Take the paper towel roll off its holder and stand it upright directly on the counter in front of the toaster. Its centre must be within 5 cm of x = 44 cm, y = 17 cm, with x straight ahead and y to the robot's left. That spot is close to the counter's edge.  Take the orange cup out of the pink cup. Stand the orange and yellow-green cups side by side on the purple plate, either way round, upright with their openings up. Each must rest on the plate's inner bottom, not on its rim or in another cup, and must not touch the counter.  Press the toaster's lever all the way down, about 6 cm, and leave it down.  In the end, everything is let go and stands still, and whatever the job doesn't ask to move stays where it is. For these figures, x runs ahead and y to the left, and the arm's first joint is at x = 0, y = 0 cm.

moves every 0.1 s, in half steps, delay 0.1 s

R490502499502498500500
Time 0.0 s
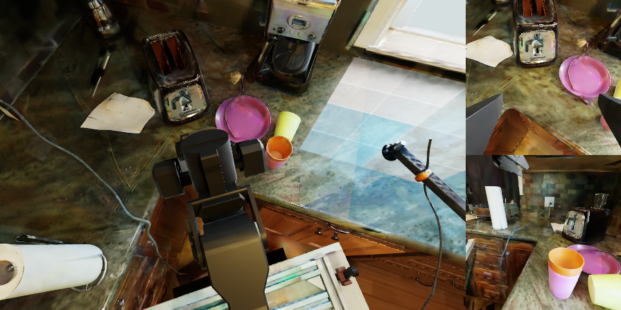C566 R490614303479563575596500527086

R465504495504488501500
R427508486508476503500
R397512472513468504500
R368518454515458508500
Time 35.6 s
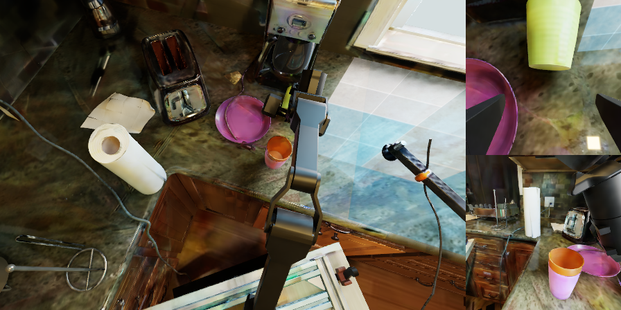C566 R548670356505585552593515468084

hold
hold
hold
hold
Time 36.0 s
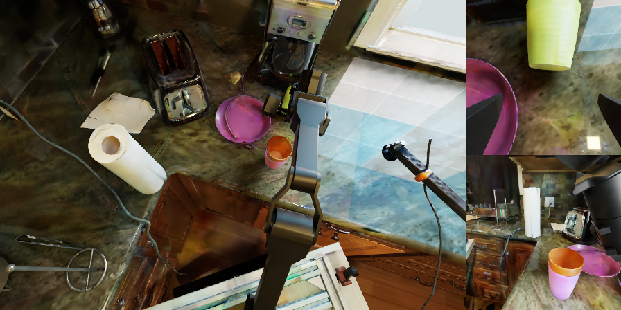C566 R548670356505585552593515468086

hold
R501498504
R503498508502502498500
R503496510504502497500
R503500508504502497500
R503498508
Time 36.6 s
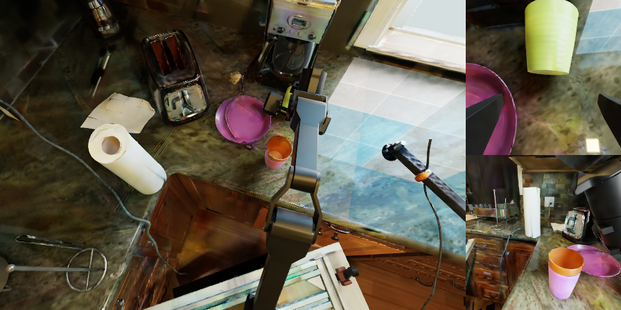C566 R549669358507584554593514467086

R503498508504500497500
R505498509504502497500
R503500508504502497500
R501498506
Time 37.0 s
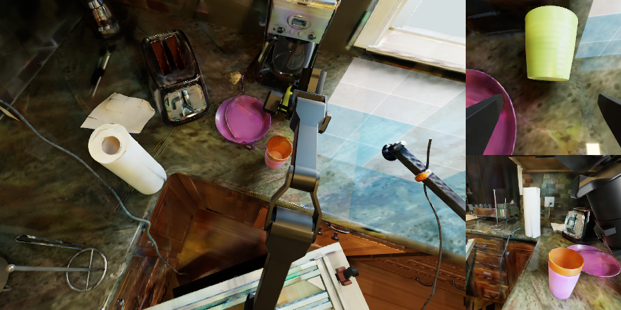C566 R550669359508583555593513467086

hold
hold
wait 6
R509498519507502493500
R527486561521510481500
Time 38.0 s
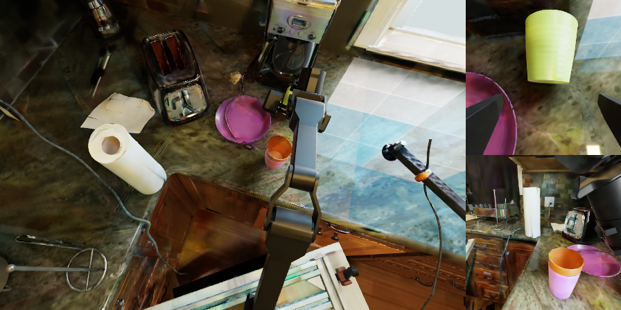C566 R550669360509582557593513466086

R535476590535516475500
R527476577531514479500
R513488534515508490500
R503498508
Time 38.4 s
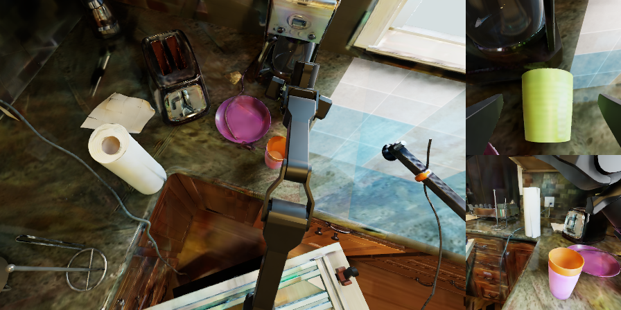C566 R555665374525568569592506460086

hold
hold
hold
hold
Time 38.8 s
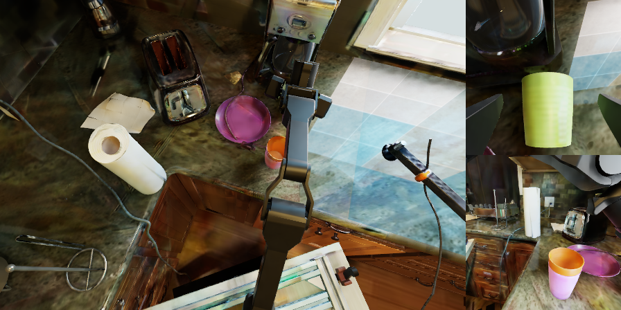C566 R556665375526568569591506460086

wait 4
R504534514
R507598535
R508620539
R503572522
R499514506
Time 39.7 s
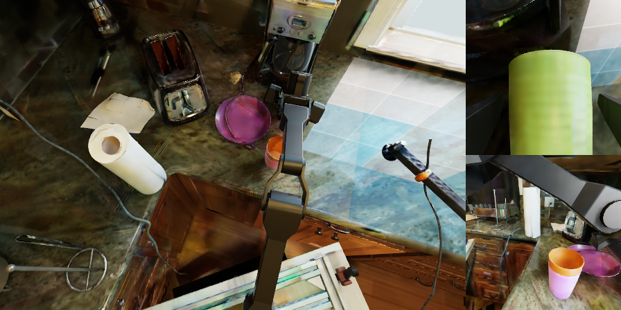C566 R557682380526568568591506460086

R498492502
hold
hold
hold
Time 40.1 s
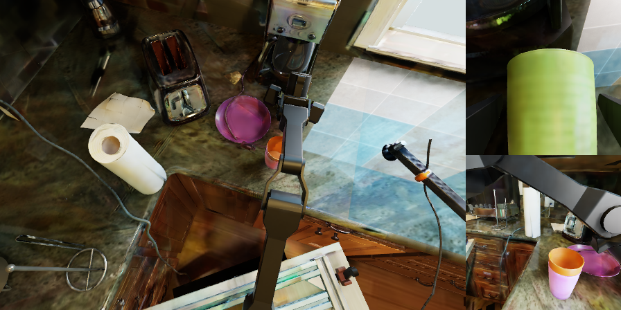C566 R557682380526568569591506460086

R500500500500500500495
R500502500500500500495
R500500500500500500492
R500498500500500500492
R500498500500500500495
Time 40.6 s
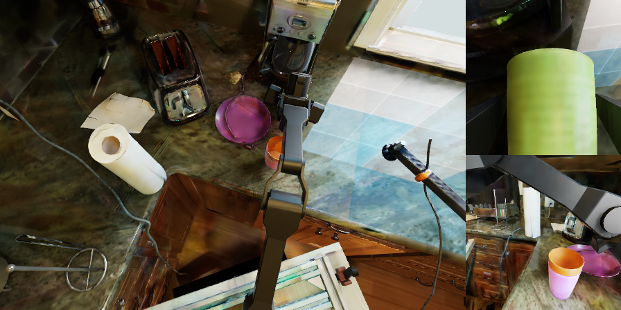C566 R557682380526568569591506460074

R500500500500500500492
R500502500500500500492
R500498502500500500492
R500498500500500500492
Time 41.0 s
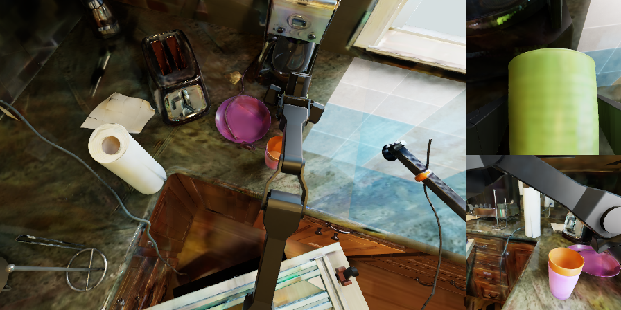C566 R557682380526568569591506460068

R500500500500500502495
R500500500500500500495
R498488500502500500506
R500476500
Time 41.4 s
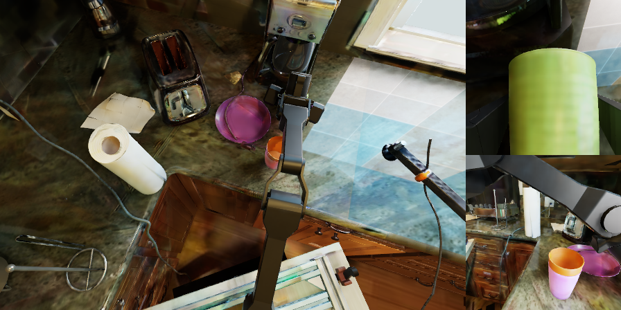C566 R557682380526568569591506460068

R500470500
R500466500504500499500
R500470500
R500478500
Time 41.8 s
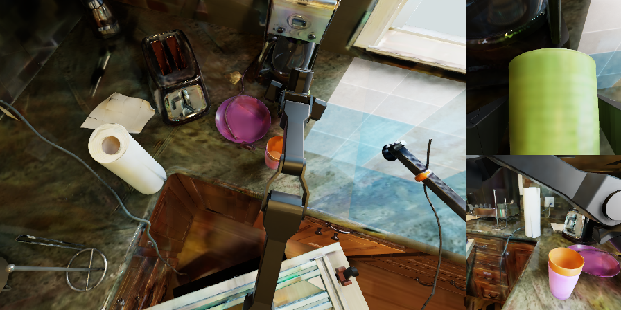C566 R557677380526567570591507460068

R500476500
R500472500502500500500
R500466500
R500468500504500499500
